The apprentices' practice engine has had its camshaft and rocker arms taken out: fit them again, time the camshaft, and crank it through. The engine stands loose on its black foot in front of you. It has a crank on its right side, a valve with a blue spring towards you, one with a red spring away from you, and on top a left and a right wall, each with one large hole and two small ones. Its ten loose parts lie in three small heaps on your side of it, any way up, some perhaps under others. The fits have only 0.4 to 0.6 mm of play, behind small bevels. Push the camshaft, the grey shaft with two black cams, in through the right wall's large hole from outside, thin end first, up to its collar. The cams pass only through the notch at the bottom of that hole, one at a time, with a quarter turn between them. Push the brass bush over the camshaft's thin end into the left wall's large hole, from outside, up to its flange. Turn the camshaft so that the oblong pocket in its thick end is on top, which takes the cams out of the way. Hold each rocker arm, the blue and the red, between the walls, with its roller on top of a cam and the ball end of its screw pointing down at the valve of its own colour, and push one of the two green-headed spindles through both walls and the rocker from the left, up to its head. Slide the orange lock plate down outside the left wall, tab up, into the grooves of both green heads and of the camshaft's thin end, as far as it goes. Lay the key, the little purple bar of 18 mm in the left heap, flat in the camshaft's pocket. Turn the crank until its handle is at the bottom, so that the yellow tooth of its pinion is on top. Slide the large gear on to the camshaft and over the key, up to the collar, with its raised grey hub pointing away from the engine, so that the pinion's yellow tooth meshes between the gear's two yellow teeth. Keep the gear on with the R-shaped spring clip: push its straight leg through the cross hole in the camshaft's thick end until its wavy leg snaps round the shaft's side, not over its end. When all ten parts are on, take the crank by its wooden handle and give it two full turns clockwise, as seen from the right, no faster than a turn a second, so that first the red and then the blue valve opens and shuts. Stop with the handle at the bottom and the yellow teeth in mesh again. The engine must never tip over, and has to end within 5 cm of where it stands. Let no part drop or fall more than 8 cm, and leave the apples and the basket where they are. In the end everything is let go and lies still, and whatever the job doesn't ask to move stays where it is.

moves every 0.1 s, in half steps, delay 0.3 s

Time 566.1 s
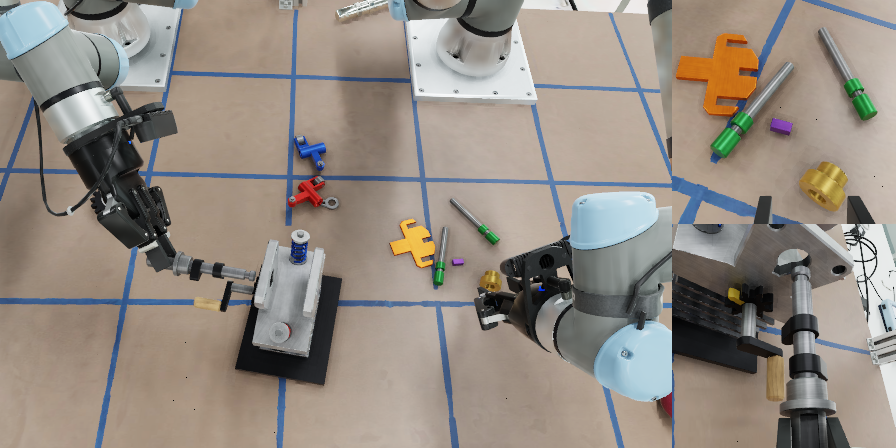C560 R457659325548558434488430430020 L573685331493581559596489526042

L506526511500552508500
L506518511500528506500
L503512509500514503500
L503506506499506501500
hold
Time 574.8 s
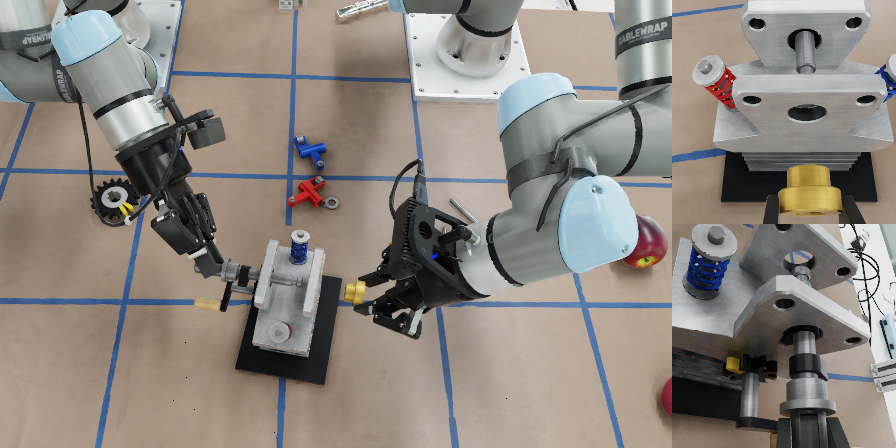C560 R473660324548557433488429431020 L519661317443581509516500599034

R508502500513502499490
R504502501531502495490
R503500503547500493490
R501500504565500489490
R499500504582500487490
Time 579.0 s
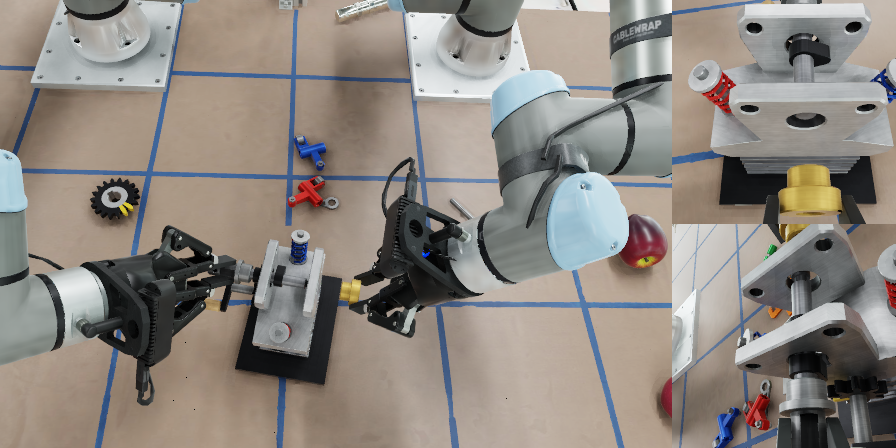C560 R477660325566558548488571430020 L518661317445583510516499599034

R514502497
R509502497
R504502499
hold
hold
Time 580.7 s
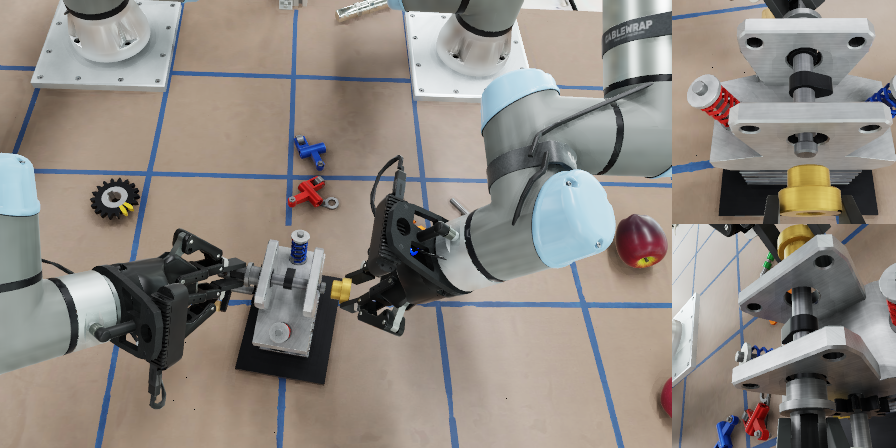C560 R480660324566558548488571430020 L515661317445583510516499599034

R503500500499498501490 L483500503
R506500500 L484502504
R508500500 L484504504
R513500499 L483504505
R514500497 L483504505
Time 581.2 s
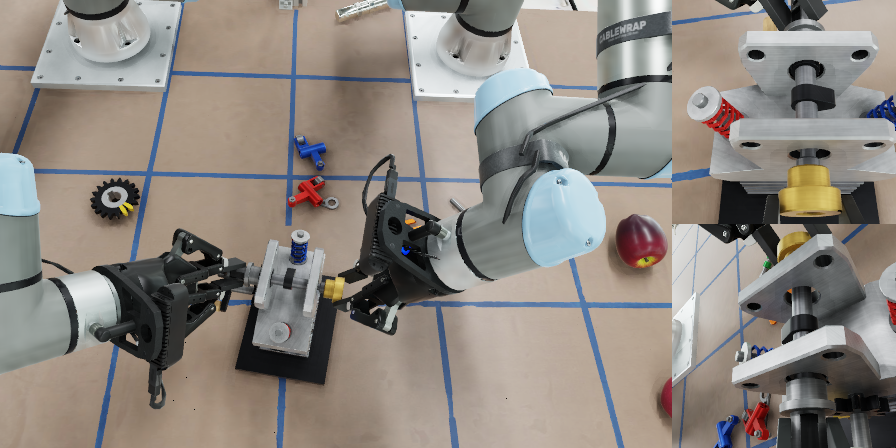C560 R480660324566558548488571430020 L513660318444583510516499599034

R516500496 L483504505
R516500496 L483502505
R517500495 L483502505
R520500495 L479500507
R523500495 L476500507
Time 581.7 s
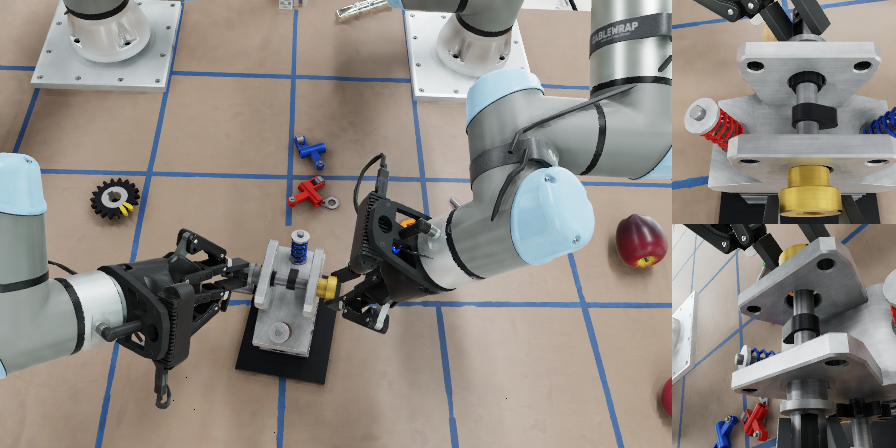C560 R481660324565559548489570430020 L510661318445583510516499599034

R520500497 L479500507
R511500497 L490500504
R507500499 L494500503
R507500499 L497500503
R504500499
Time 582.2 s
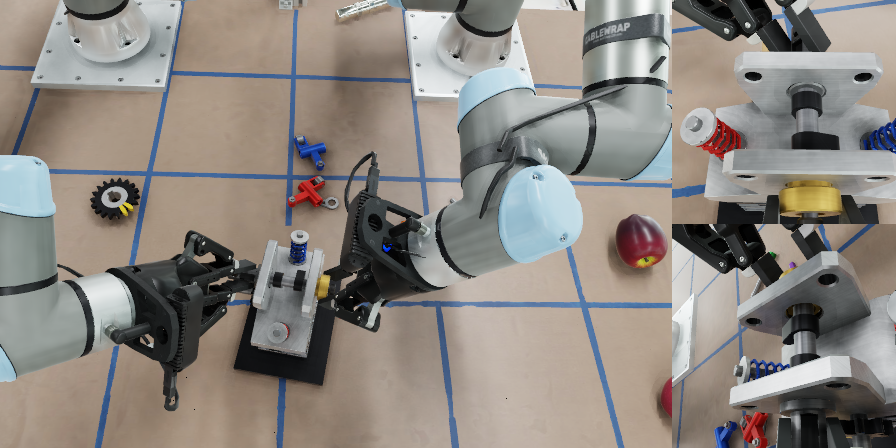C560 R483660324565559548489570430020 L508661318444583510516499599034

R504500499
R504500499
R504500499
R501500499493500501490
R501500499486500503490
R501500499470500504490
R501500499456500507490
R500500497442500509490
R500502497432500511490
R500502497425500512490
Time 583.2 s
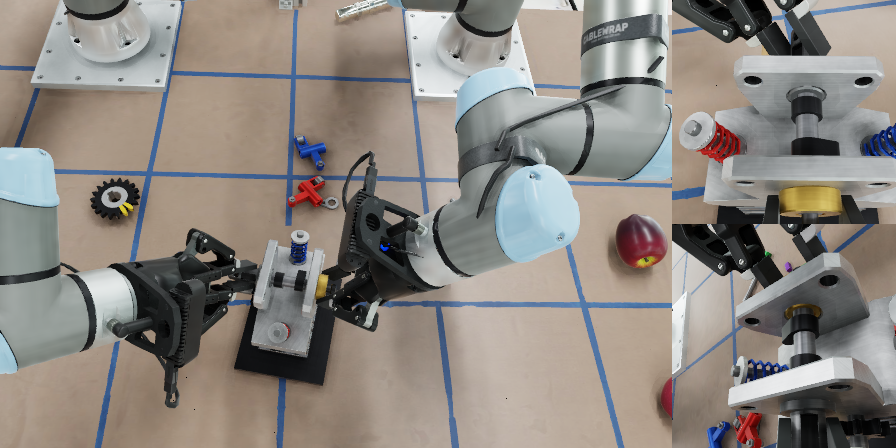C560 R484660324565562545488566426020 L507661319444583510516499599034

R500500497421500513490
R500500497423500513490
R500500497426500513490
R501500499436500512490
R501500499445500509490
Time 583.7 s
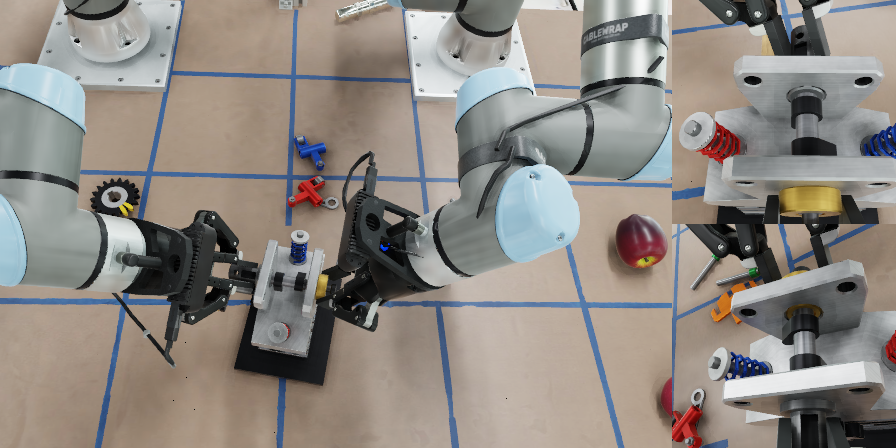C560 R484660323561577520485536408020 L507661319444583510516499599034

R501500499459500507490
R501500499470500504490
R501500499483500503490
R501500499490500501490
hold
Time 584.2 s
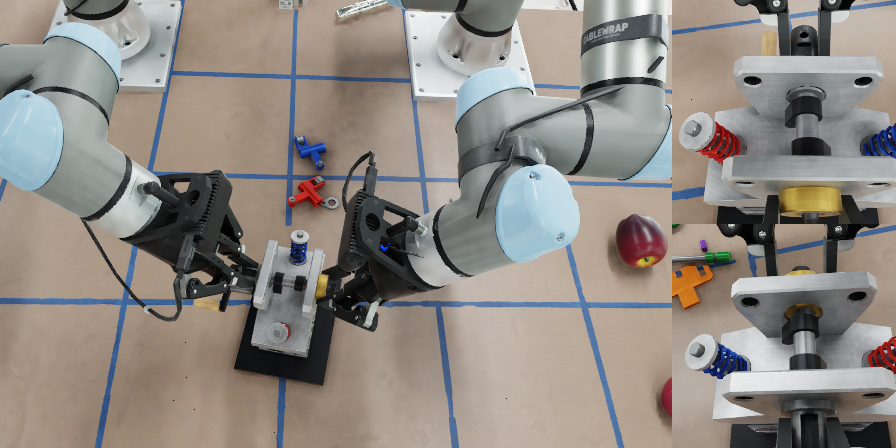C560 R484660323556582495484505401020 L507661319444583510516499599034

hold
hold
hold
hold
R501500501499500501514 L499500501501500501514
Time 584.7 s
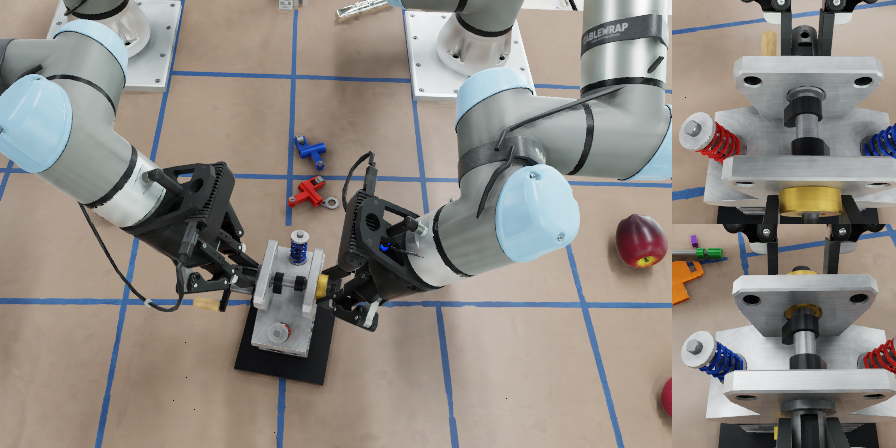C560 R484660323556582490484499401020 L507661319444583510516499599034

R501500501499500501510 L499500501501502501510
R501500501499500501510 L499500501501500501510
R501500501500500500510 L499500501501500501510
R500496500500500500505 L503498500500500500510
R497494500 L506496497
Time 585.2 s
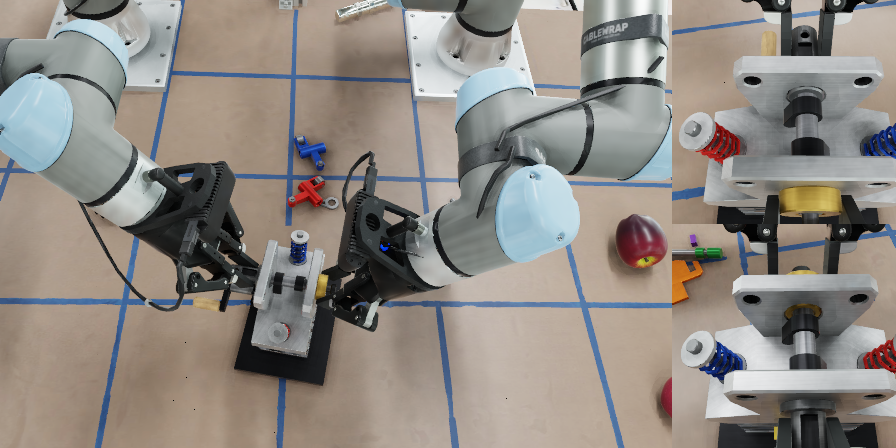C560 R483660323556583490484499401023 L507661319444582510516499599034

R493484501 L511486497
R486476503 L518478496
R480468503 L523470495
R476462501 L527462493
R470454504499498501500 L533456493499504499500
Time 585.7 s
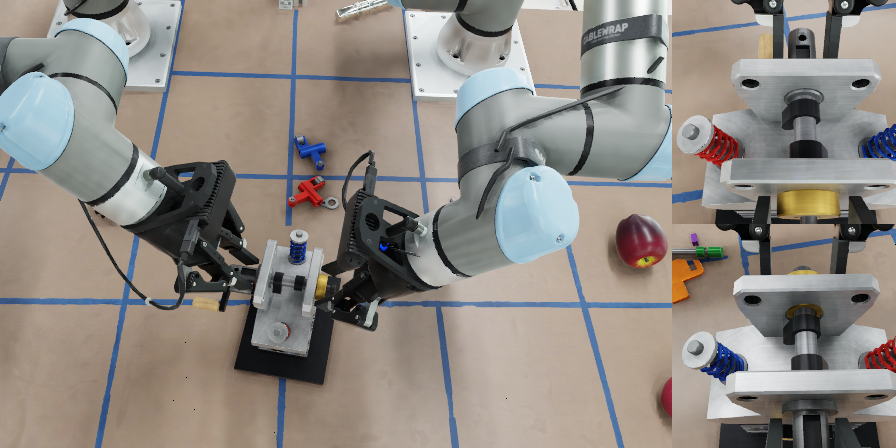C560 R483660323555583490484499401030 L507661319444582511516498599044

R467448507499496501500 L537450492499508499500
R478462541496482510500 L555462499499530499500
R492478575494470520500 L573474506497548500500
R517512612491452531500 L600510520497580500500
R541542645490440538500 L620542531497606500500
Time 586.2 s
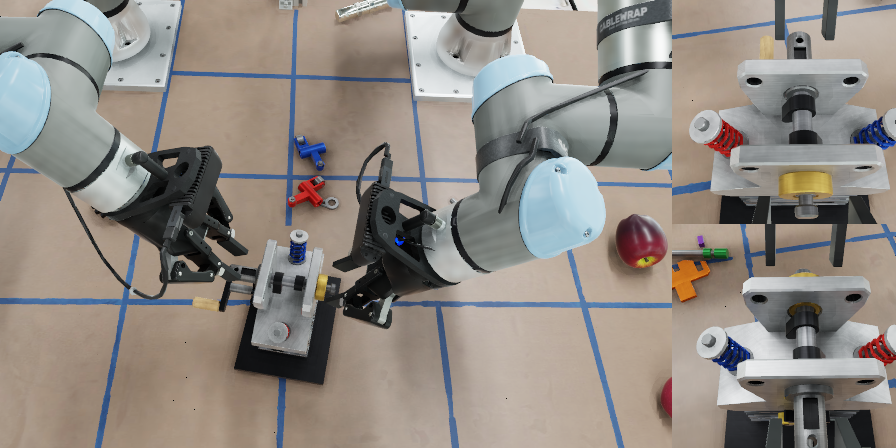C560 R480655324555583490485499401030 L511655318444582511518498598044

R558566662490430544500 L635574541497628500500
R567582669488426548500 L644594550497644500500
R572592671488424548500 L646610555497652500500
R573598669488422551500 L648620557497658500500
R568600655488426548500 L637622557499652499500
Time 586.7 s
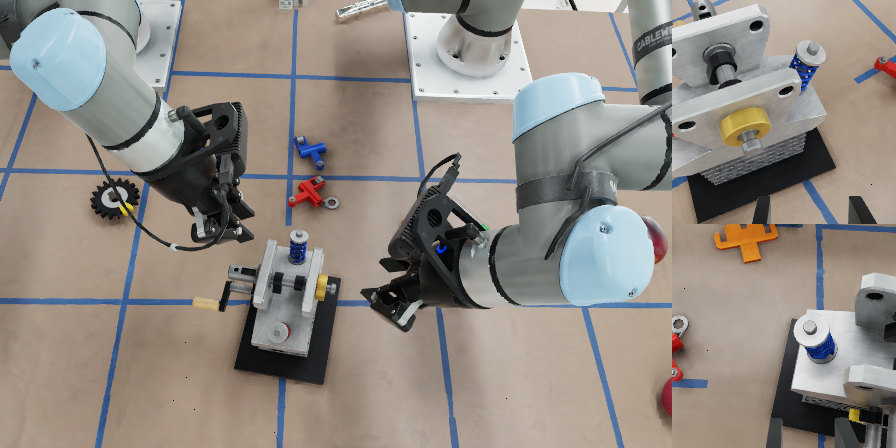C560 R483657341543590499510494401030 L525658321455583532557500582044

R562602641488430545500 L625620557499648499500
R550600611490440538500 L600606551500626500500
R539596585491450531500 L577594548500606500500
R526582555496466521500 L552576539501574499500
R515570533497478514500 L534564534501546499500
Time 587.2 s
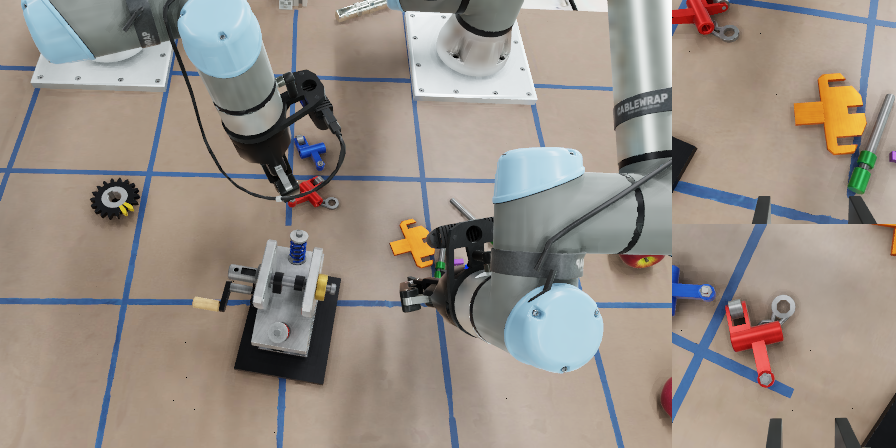C560 R493672365518598505549496413030 L546676330491585553599500517044

R508548517499488507500 L520544523501526499500
R506530509499494504500 L511528517500512500500
R503516503 L506516509
R501508501 L504508504
R501506501 L503502503
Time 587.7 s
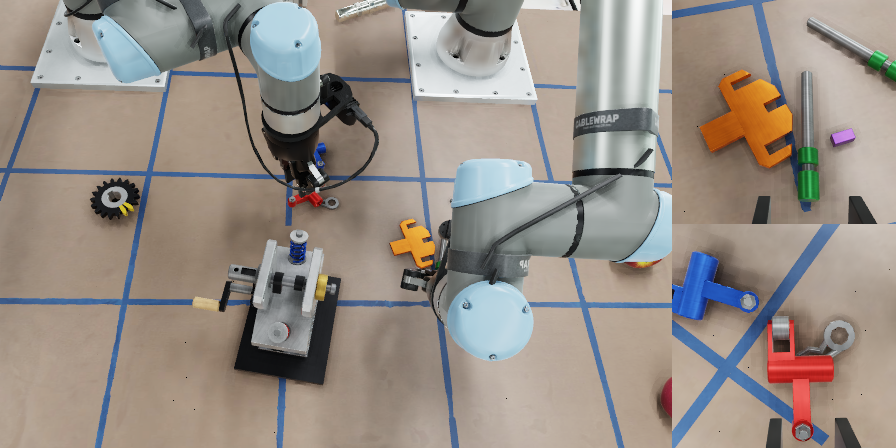C560 R497683374506600504563500423030 L554687336511584552598500480044

hold
hold
hold
hold
hold
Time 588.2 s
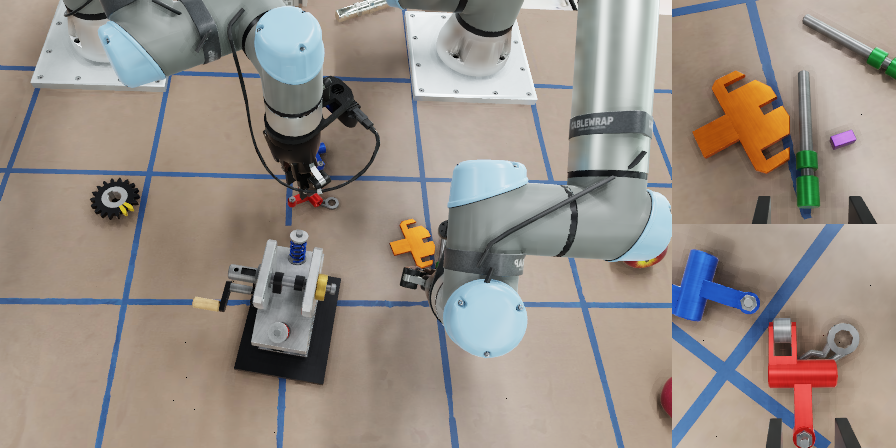C560 R498685374505600504564500423030 L554689337512584552598500478044

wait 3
R501508501503500497493 L501510504501500499483
R503518503504500496493 L503520509503500500483
R503532503504500496493 L505532517503500500483
R503540503 L505544523
R501542501 L507546527503502500490
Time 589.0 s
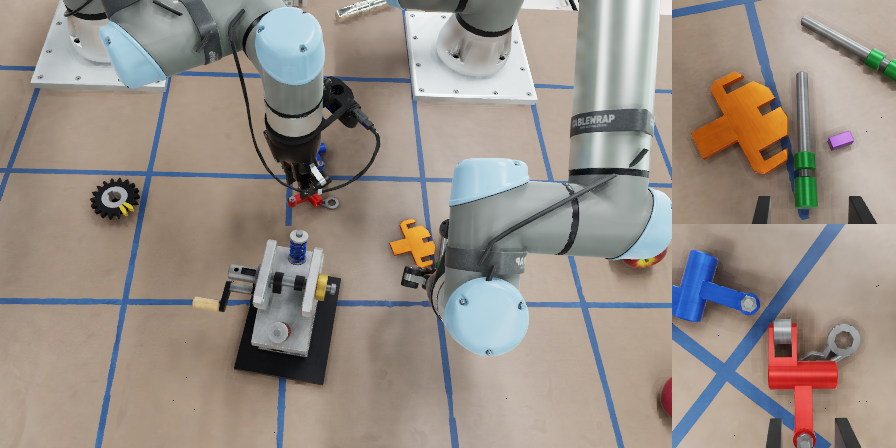C560 R498686374505600504564500423030 L555688337512585552598500478044

R501538501 L507544527
R501528501 L505538523
R500518500 L504532518
R500510500 L501522513
R500506500 L500516508
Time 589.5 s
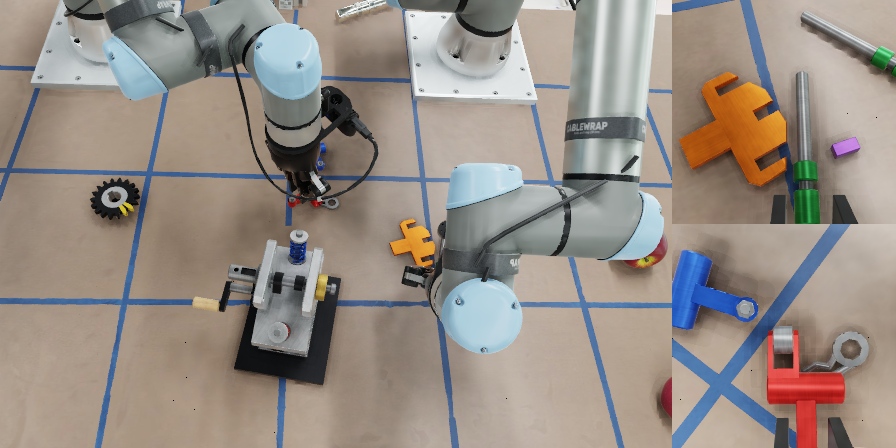C560 R498691375507600506564500423023 L555693340512584553597500478027

L500510506500500500478
L500508503500500500478
L500506503500500500478
L501504501
L501502501500500500485
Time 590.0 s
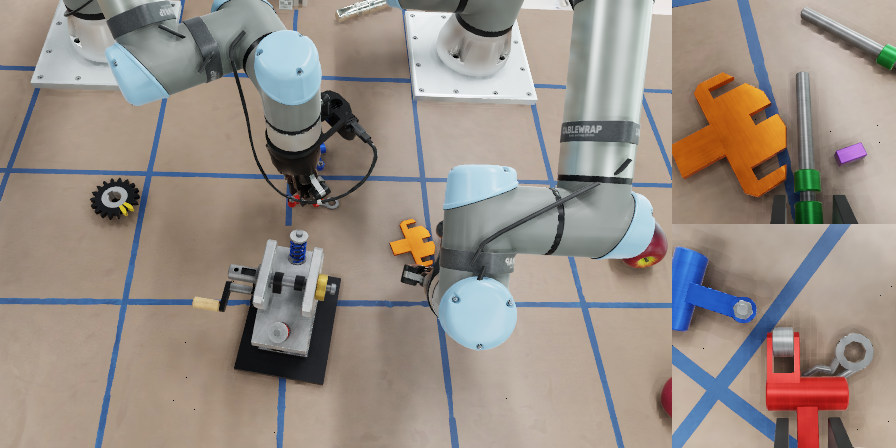C560 R498693375507600506564500423023 L556696341512584553597500477027

L501502501500500500489
L500502500500500500489
L500500500500500500489
hold
hold
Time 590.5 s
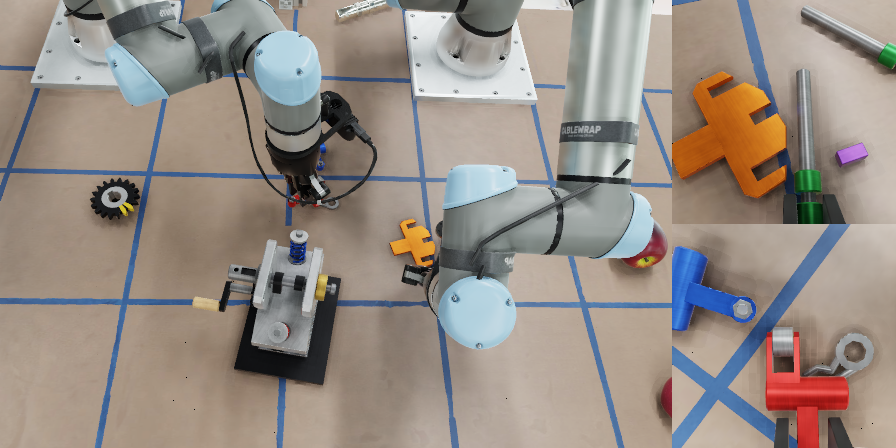C560 R498693375507600506564500423023 L556697342512584553597500477016

R501502499
R501508499
R501512499
R501516499499500501500
R501516501
R500514503
R500510503499500501477
R500508503499500501477
R500506503499500501477
R500504503
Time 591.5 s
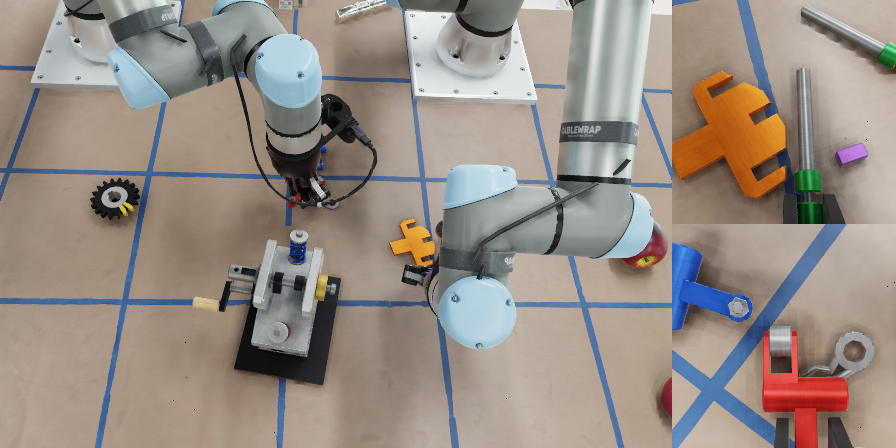C560 R498694374507600505564500423023 L556697342512584553597500477016

R500504503500500500487
R500504503501500501487
R500504503501500501488
R500504503
hold
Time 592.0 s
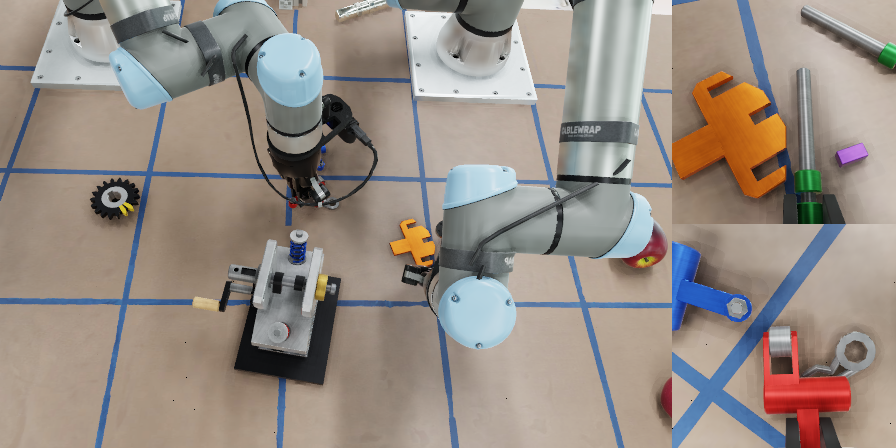C560 R498695374506600504564500423012 L556697342512584553597500477016

R500500500
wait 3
L500482500500498500490
L500464500500496500490
L493442490500474500490
L489422480500456500490
L476400453501422501490
L465382430503396500490
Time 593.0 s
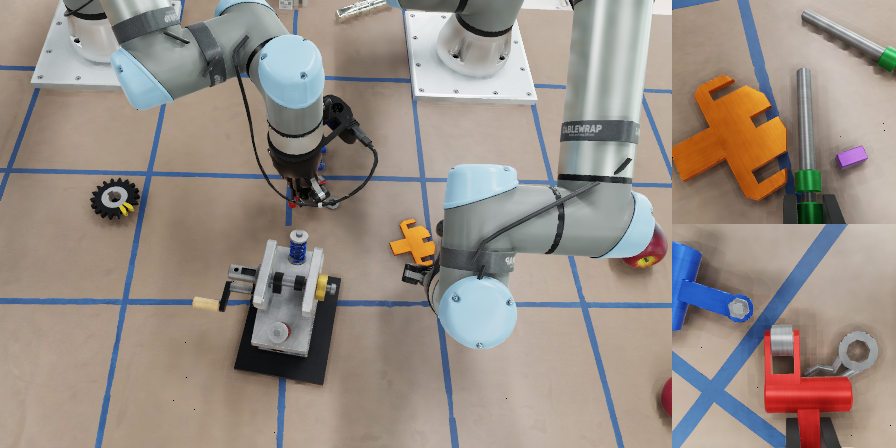C560 R498695375505600505564500423012 L556695342512584553598500478016

L453368403503372500490
L445358383503356500490
L436354369504346501490
L432354359504340501490
L425364363503344503490
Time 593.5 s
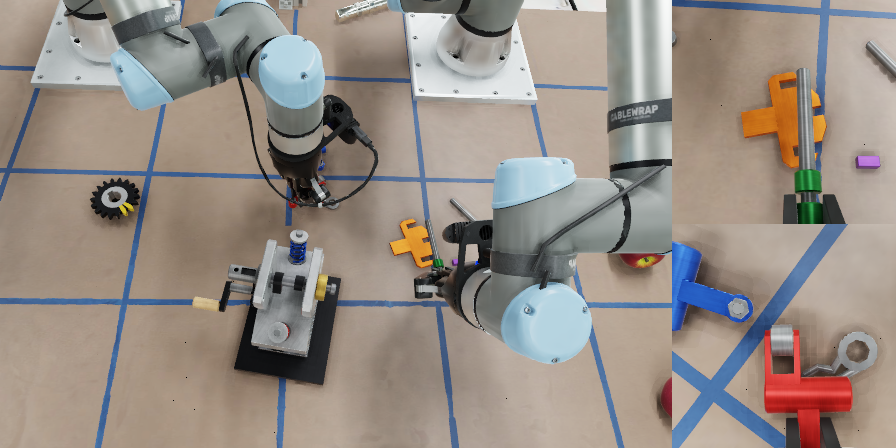C560 R498695375505600505564500423012 L552681334489583554598500520016

L422372369503350503490
L419402394503372503490
L419430423503392503490
L427460454503426503490
L434482478500454503490
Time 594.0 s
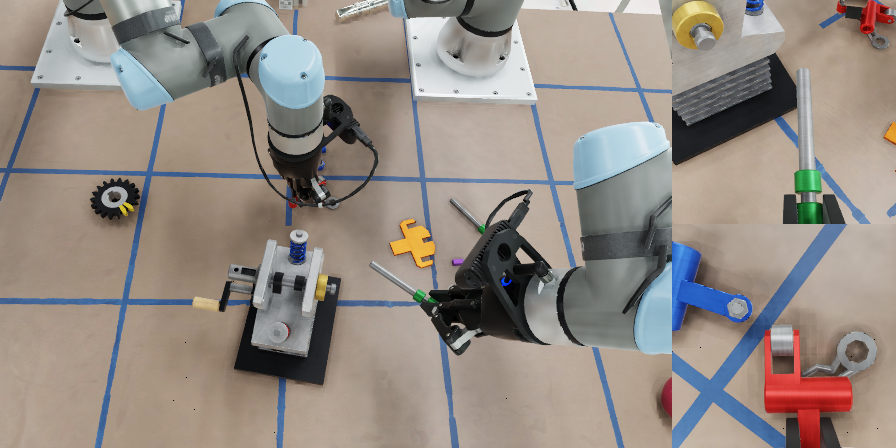C560 R498695375505600505564500423012 L541661314453583530553500585016

L451492492500476503490
L469496500499488501490
L482498501
L490498501
L496498501
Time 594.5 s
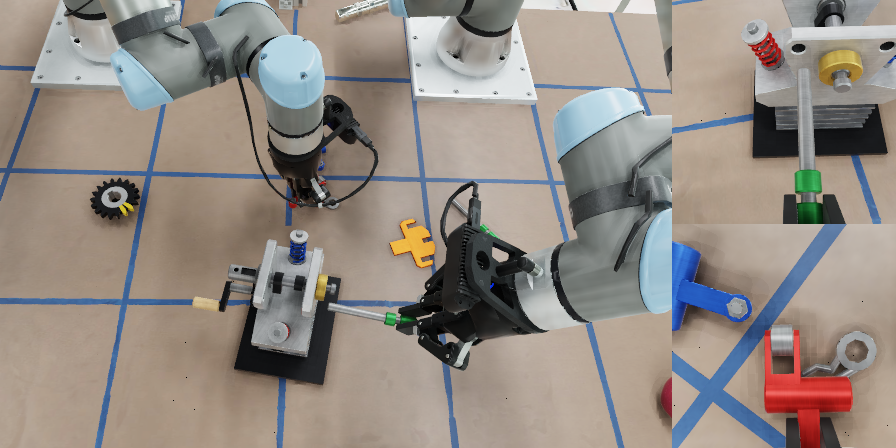C560 R498695374506600505564500423012 L531655307444582511518499598016

L496498501
hold
hold
hold
hold
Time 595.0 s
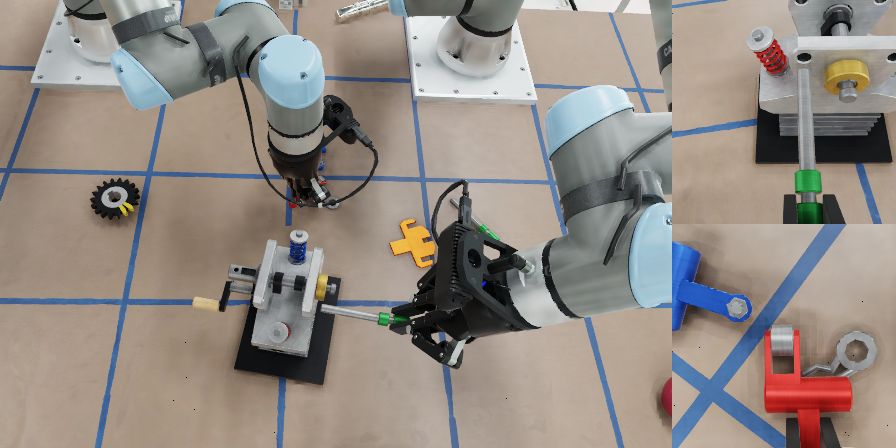C560 R498695374506600505564500423012 L529655307444582510516499599016

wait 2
R500478500
R500456500500498500490
R500416486503488497490
R500380472504480496490
R499346448507470493490
R497322428510462493490
R495310407511456492490
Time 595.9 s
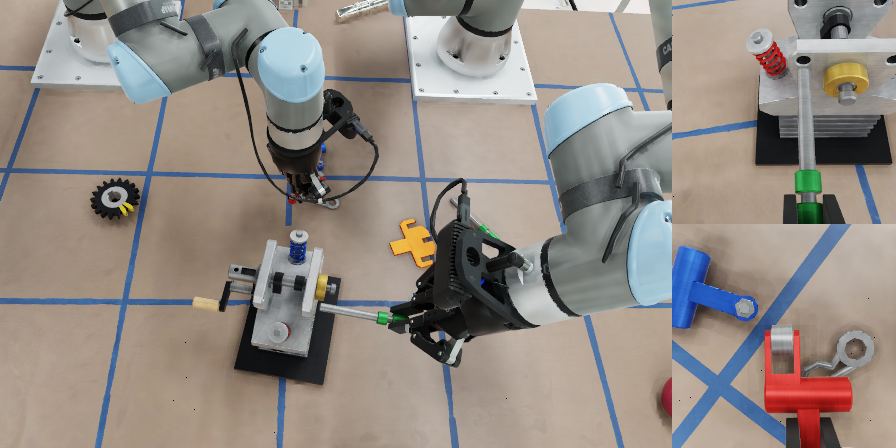C560 R498690374505600506565501424012 L529655307444582509516500599016

R493306390511454492490
R490318367511452492490
R489330349511452492490
R486360326513452493490
R485382310514452492490
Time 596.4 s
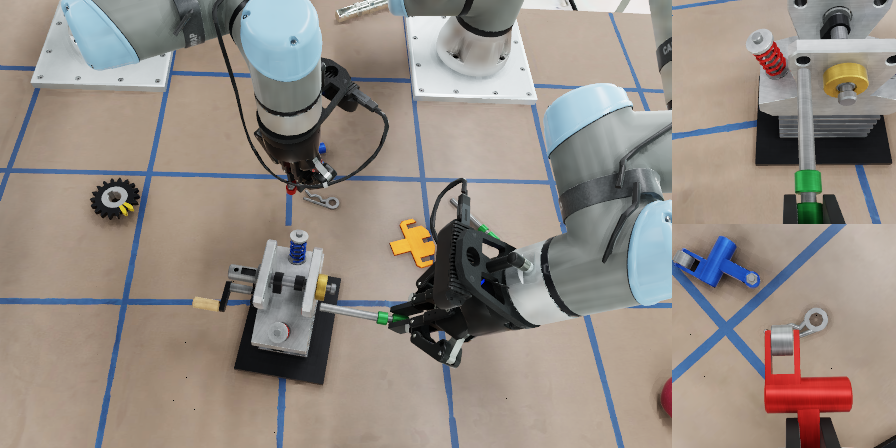C560 R498665363507599512579502438012 L529655307444582509516500599016

R485408296514452492490
R484430289514452492490
R484458295513454493490
R484478303513458493490
R488516347509466494490
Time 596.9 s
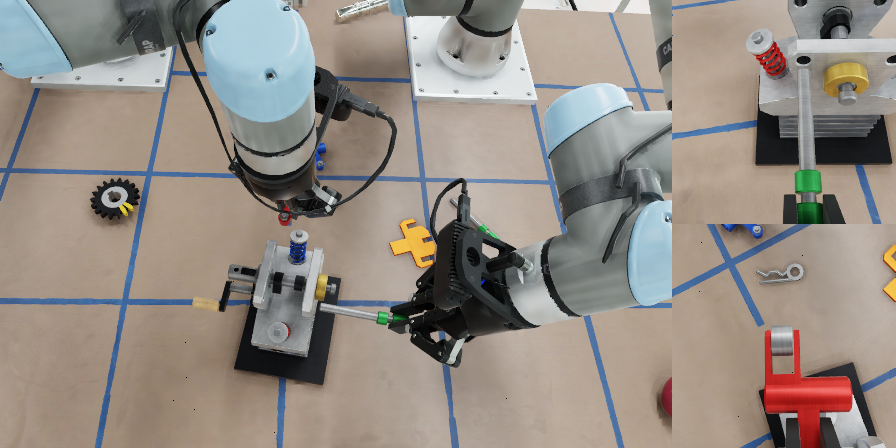C560 R496644337507598521592502460012 L529655307444582509516500599016

R490546387507472496490
R494556431506482497490
R495558460503488497490
R499542479501494499490
R499528490
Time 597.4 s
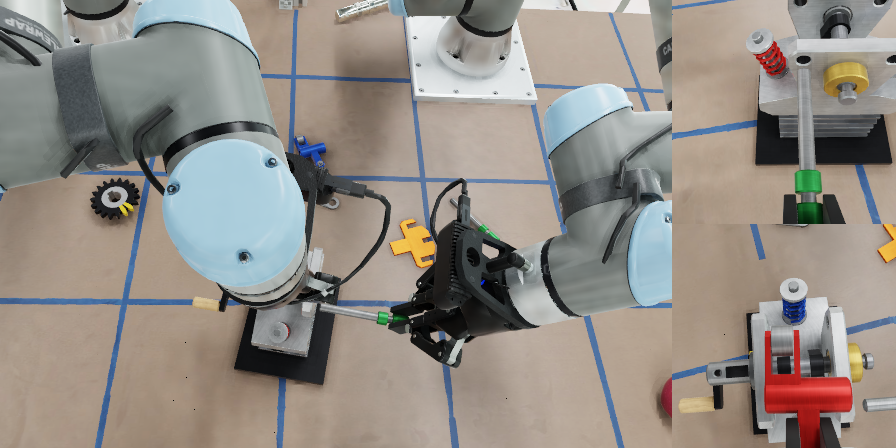C560 R494642310505596527598501479012 L529655307444582510516500599016

R500516494
R500510497
R500506497
R500506497
R499504499
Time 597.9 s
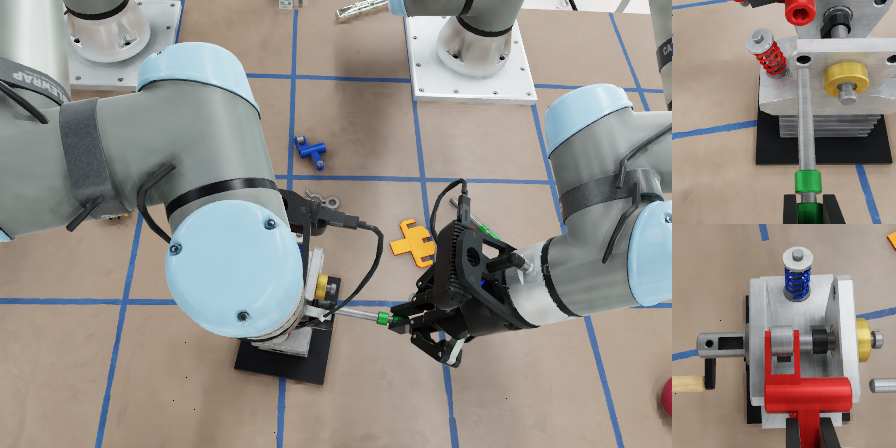C560 R494648307505596528599500483012 L529655307444582509516500599016

hold
hold
hold
hold
hold
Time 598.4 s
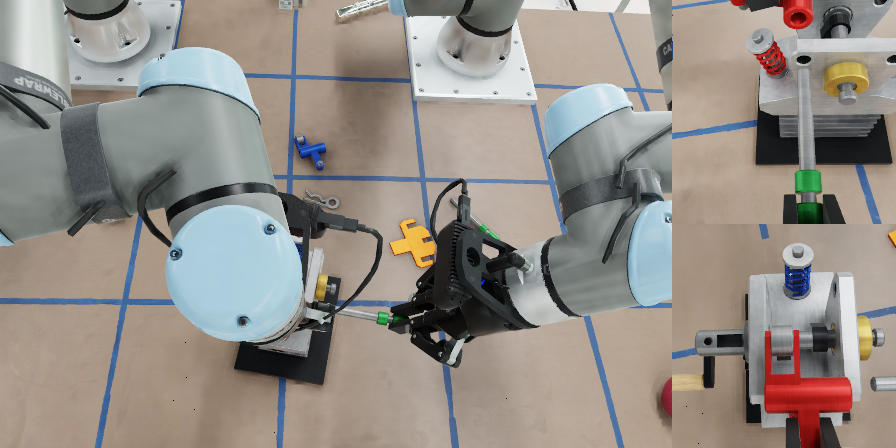C560 R494649306505596529599500483012 L529655307444582509516500599016

L503498500517500497490
L506498500533500493490
L511494500561502488490
L514492500584502483490
L514492500588502481490
L513490502586502483490
L497496506565502487490
L480502508544500491490
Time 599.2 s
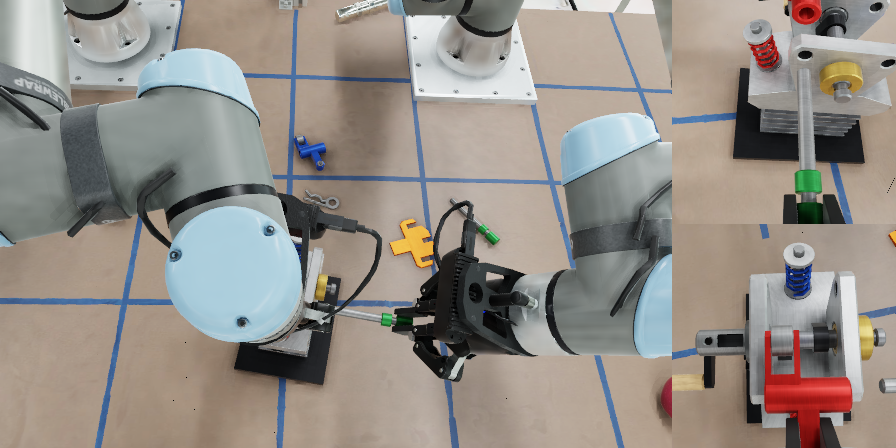C560 R494649306505596529599500483012 L530655306447581527516478596016

L479504507526500495490
L482506507513500496490
L487504504506500497490
L494502503
L496502501
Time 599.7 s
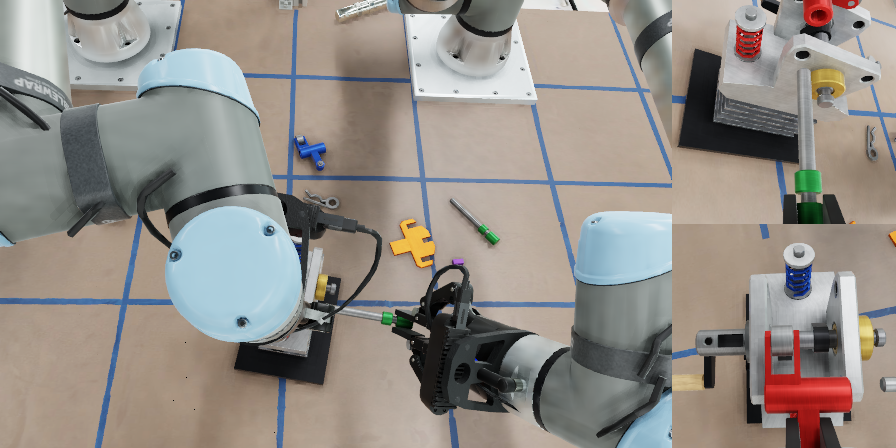C560 R494649306505596529599500483012 L530654307453571552513448584016

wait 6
R503502503499498501490 L497498500
R503504506497498503490 L493498501499500501490
R503510506 L489498500
R504516507 L484498501
R503520506 L483498503
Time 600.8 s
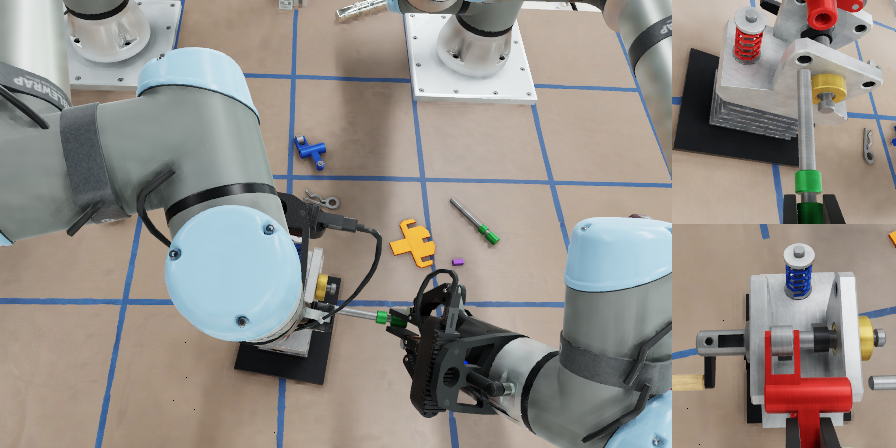C560 R494649306505596528599500483012 L529655307453571553513446583016

R501522504 L483498503
R501524504 L482498504
R503524503 L482496504
R500526503 L483496503
R503526503 L486496503
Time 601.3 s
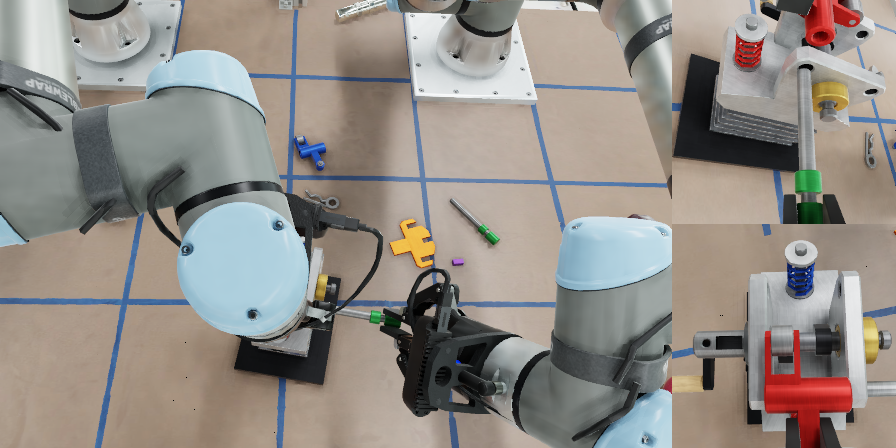C560 R494651307504596527599501484012 L527655307453571553513446583016

R504520501 L489496503
R504514501 L489496503
R506508500 L489496503
R506506500 L489496503
R506504500 L489496503
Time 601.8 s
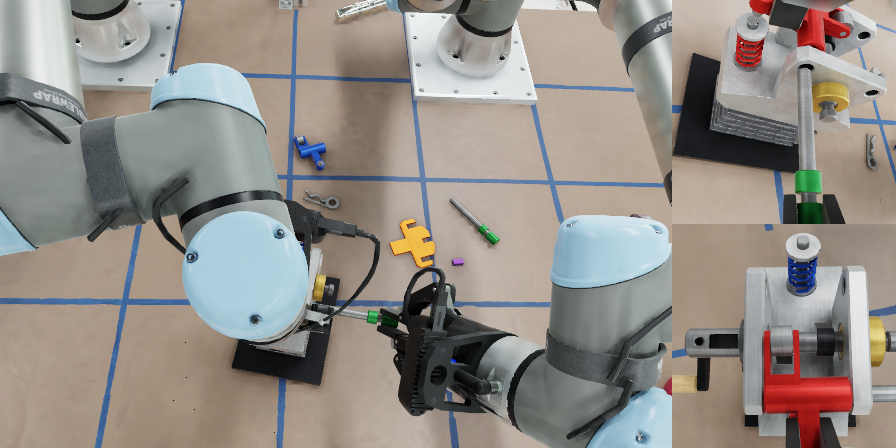C560 R493654308503596527599502484012 L526655307453571553513447584016

R500500500 L500500500
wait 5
R500504500500502500490
R499508499501504499490
R499508499
R499506499
R499504499
R499504499
hold
hold
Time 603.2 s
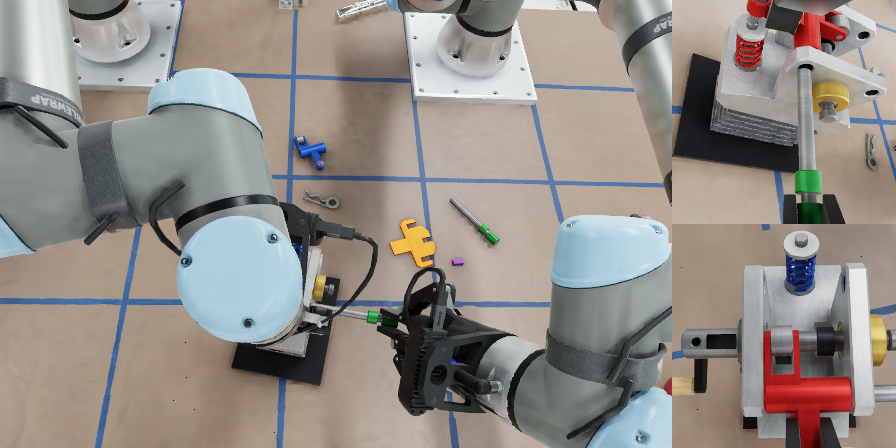C560 R493655308504596528598501483012 L526655307453571553513447584016

hold
hold
hold
hold
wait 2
L499498499
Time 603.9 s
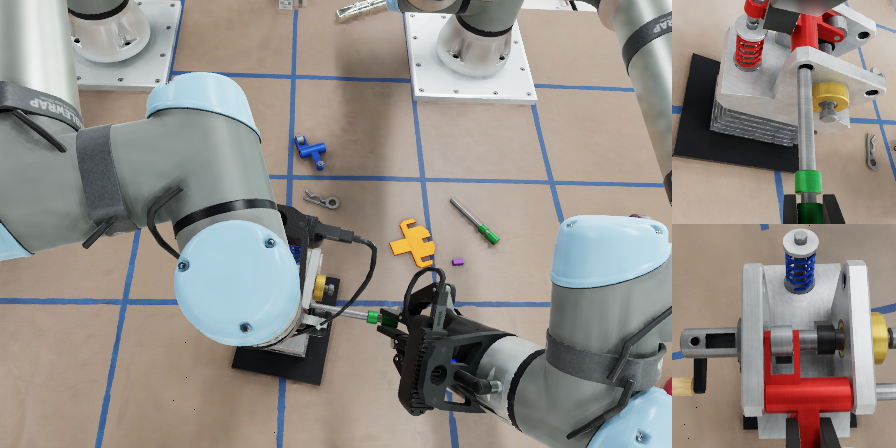C560 R493655307504596528598501482012 L526655307453571553513447584016

L499498499500502503490
L494498500
L492498500
L487500501
L484500501
L487500501
L490500501
L496500501
hold
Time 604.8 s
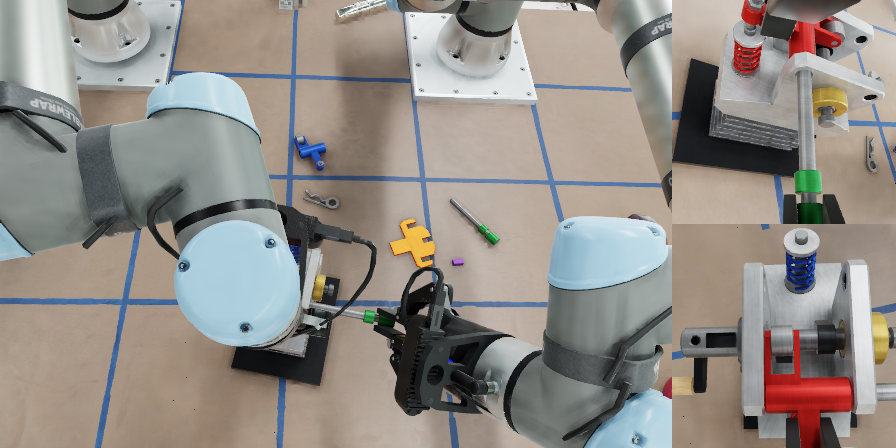C560 R493655307504596528598501482012 L525655307453570553515447583016

hold
hold
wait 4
L497498500
R500500503 L494496500
L486498500
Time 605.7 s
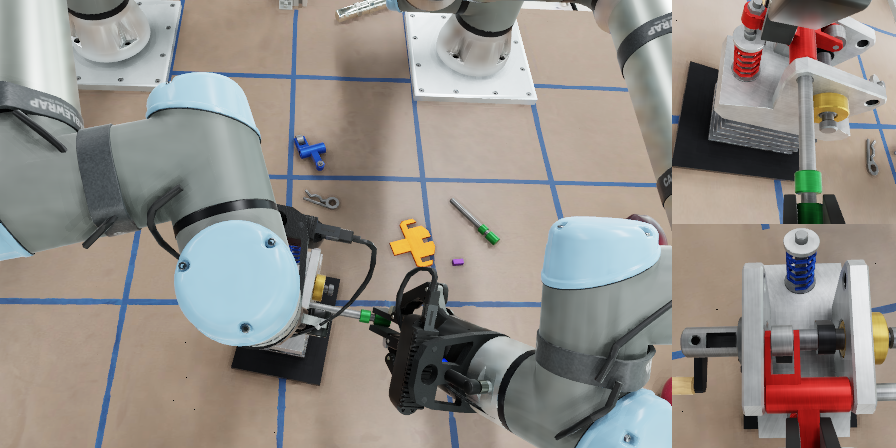C560 R493655307504596528598501482012 L523655308453570553515447583016

L479498501
L472498503
L470498504
R503500500501500501514 L467498504
R503500500501500501509 L463500505
R504500499499500484509 L466500505
R506500497495500466509 L465500507
R506502497491500453500 L466500505
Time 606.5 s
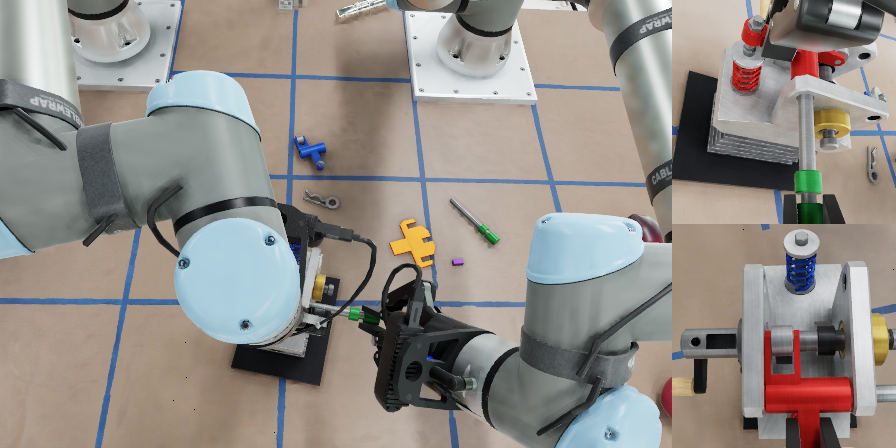C560 R493655308504596528598501482012 L520655308453571553515447584016

R501498496489502443500 L466500505
R500498497491500456500 L467500507
R499498499493500470500 L469500505
R497498497497500483500 L472500505
R497498497497500491500 L473500504
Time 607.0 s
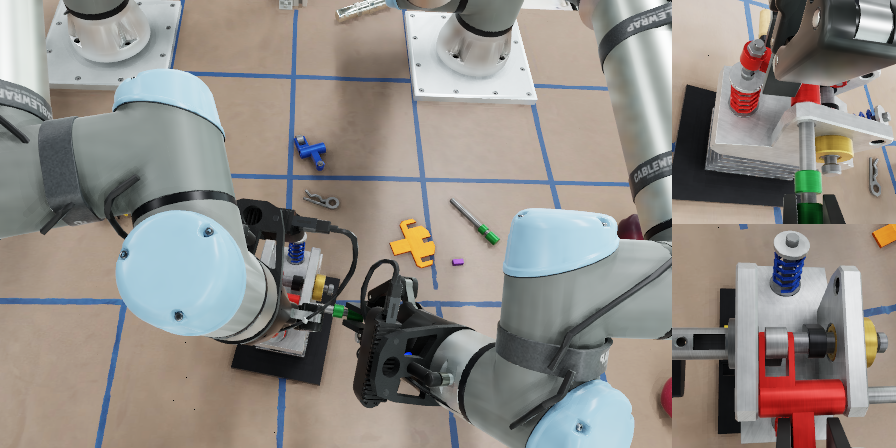C560 R494655308520595526597484482021 L515655309453570553515447583016

L474500505
L476500504
L476500504
L474500505
L476500504
